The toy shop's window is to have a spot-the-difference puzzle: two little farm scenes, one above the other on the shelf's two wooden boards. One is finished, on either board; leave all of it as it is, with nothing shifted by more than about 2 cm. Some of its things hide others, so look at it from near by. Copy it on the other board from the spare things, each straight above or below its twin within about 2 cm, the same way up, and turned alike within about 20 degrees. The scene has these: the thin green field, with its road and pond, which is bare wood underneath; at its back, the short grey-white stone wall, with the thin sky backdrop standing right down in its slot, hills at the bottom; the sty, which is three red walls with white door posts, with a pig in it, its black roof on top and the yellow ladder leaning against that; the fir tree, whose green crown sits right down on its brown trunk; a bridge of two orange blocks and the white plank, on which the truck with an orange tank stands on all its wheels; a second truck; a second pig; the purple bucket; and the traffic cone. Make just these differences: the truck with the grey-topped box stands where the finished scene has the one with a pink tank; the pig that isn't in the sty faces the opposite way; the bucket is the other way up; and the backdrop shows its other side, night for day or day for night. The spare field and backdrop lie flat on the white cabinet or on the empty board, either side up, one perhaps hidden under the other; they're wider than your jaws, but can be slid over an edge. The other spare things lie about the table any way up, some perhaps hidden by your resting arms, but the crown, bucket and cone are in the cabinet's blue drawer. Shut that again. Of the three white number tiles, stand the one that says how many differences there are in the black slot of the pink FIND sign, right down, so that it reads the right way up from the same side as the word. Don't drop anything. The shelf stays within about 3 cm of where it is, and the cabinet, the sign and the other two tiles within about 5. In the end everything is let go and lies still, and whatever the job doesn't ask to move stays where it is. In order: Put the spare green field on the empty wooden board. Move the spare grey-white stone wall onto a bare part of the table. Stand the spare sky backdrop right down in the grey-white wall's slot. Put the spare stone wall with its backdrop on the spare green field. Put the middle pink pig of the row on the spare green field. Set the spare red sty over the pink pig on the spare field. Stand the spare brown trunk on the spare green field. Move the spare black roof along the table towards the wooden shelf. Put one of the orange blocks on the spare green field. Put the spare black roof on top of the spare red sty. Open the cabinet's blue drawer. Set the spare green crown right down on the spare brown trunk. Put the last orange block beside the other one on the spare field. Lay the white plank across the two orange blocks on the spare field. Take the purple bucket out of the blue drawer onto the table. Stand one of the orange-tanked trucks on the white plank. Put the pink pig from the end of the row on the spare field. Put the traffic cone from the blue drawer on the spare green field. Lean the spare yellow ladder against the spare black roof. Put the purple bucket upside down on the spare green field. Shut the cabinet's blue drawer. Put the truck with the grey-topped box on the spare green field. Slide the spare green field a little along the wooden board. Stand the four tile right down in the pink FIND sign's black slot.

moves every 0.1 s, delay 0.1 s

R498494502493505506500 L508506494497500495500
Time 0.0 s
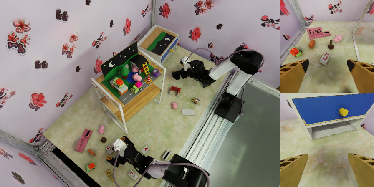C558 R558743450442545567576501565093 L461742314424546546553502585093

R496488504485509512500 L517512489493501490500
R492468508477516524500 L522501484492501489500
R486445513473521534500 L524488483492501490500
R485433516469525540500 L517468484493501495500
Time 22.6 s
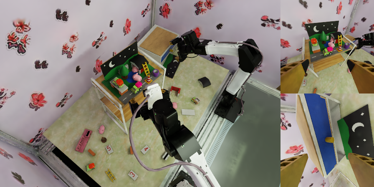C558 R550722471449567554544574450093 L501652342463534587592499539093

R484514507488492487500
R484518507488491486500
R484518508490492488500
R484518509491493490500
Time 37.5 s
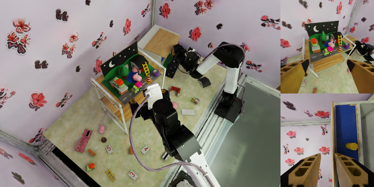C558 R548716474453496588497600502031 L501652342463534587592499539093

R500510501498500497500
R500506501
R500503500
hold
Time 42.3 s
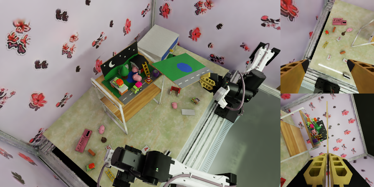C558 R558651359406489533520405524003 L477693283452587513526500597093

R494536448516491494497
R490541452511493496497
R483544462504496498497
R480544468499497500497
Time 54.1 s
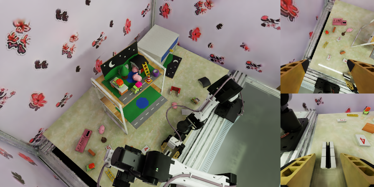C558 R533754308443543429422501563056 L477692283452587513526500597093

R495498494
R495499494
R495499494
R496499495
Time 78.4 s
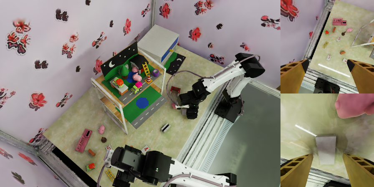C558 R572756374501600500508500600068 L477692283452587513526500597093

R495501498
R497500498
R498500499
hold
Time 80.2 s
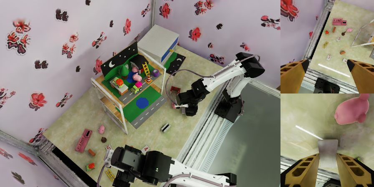C558 R570752374500600500508500600037 L477692283452587513526500597093

R510429516500522501490
R506436530502538499490
R504445542503550497490
R504460552503560495490
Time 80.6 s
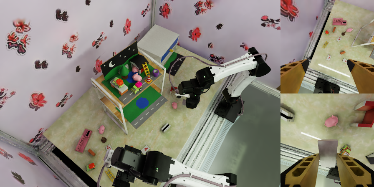C558 R567732379495600500529501596037 L477692283452587513526500597093

R503469556503565495490
R501482557502567495490
R498488557502568496490
R485494558499568502490
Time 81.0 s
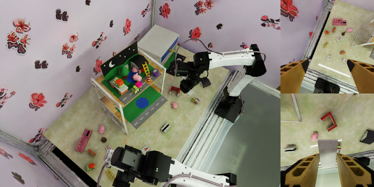C558 R564724397498600505580499560037 L477692283452587513526500597093

R472497560498568508490
R463504561497565512490
R455510562497562515490
R453520558495554515490
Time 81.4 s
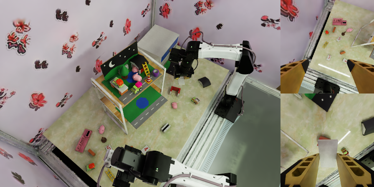C558 R556725417498600506600503498037 L477692283452587513526500597093

R451528554494548515490
R460538542494537510490
R468543533494528505490
R479535519494517502490
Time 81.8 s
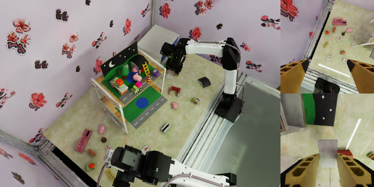C558 R545738433494600505589508455037 L477692283452587513526500597093

R485524511495511501490
R496518502496506499490
R504517497497503497490
R505513497497502498490
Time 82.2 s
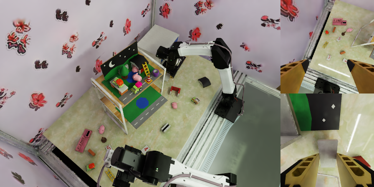C558 R543748436497600502585503447037 L477692283452587513526500597093

R505510496497502498490
R504507497497502499490
R503505498498502499490
R503505498498502499490
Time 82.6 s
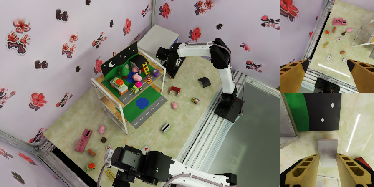C558 R543749436498600502585503447037 L477692283452587513526500597093

R503505497498502499490
R503504497498502499490
R503503498498502499490
R501502499
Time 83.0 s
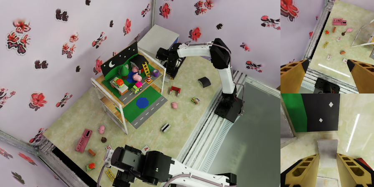C558 R544750436499600501584502446037 L477692283452587513526500597093

hold
hold
hold
hold
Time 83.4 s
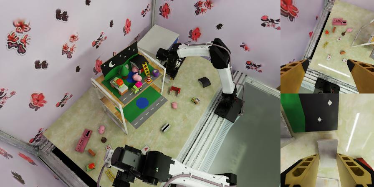C558 R544751435499600500584501445037 L477692283452587513526500597093

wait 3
R499502500
R498506501501500501490
R499511501
R499514501500500501490
R499514501
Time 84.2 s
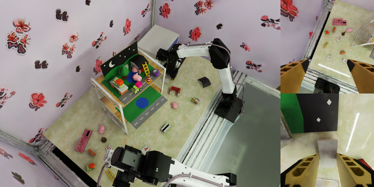C558 R544753435499600500584500445037 L477692283452587513526500597093

R498513502
R499510501501500500490
R498507501
R498505501
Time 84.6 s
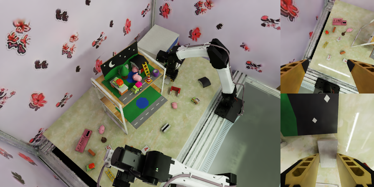C558 R545756435500600499583499445037 L477692283452587513526500597093

R498503501
R498502501
R498502501
R499502500
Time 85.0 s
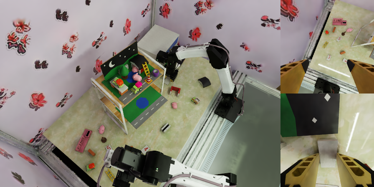C558 R545756435500600499583499445037 L477692283452587513526500597093

hold
hold
hold
hold
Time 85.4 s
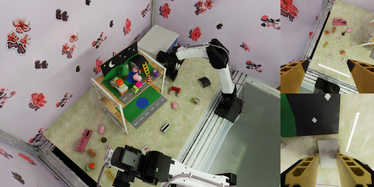C558 R544757435500600499583500445037 L477692283452587513526500597093

R499500500500500500521
R499500501500500500521
R500500501500500500515
hold
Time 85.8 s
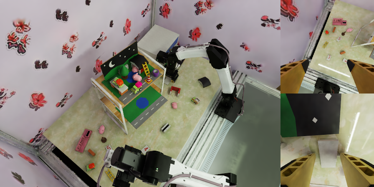C558 R544757436499600500583500445057 L477692283452587513526500597093

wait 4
R501486499
R503472498
R503464498
R503457498499499500500
R501455501501492503500
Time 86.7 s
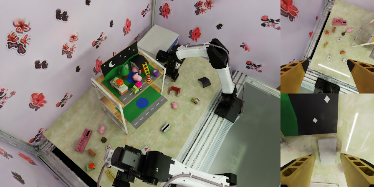C558 R545754435501600499583498445057 L477692283452587513526500597093

R500454503502485505500
R499463508506468510500
R498473512508454513500
R502481514510444514500
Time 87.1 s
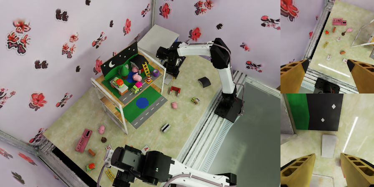C558 R545748436499600500591501459057 L477692283452587513526500597093

R503486515512440514500
R501486514514438514492
R497483514515438514492
R494481515517438514489
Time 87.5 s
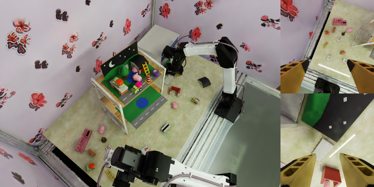C558 R550750439493600503599507512051 L477692283452587513526500597093

R493481515519438514493
R494482515522436513490
R494481516524434513494
R492480517527433512491
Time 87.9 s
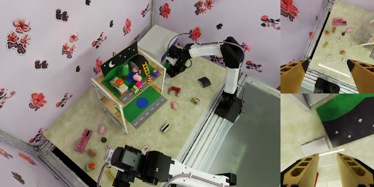C558 R554751441485599507576507565039 L477692283452587513526500597093

R491479518529432511494
R491479518531432510490
R490478518533432509493
R489477518535432508493
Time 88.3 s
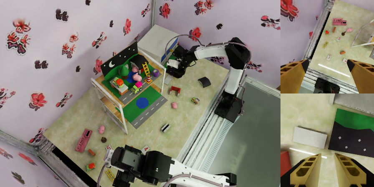C558 R557752443476596512523493597027 L477692283452587513526500597093

R488476518537432507500
R488474518539434505500
R488474518540435504500
R489474517539442504500
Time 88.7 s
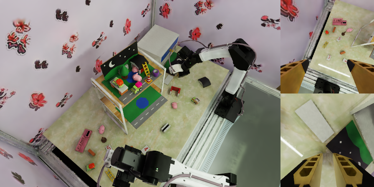C558 R560753446467593519463469587022 L477692283452587513526500597093

R489475516537447504500
R489479513528462505500
R487482510520474507500
R486481509513485508500
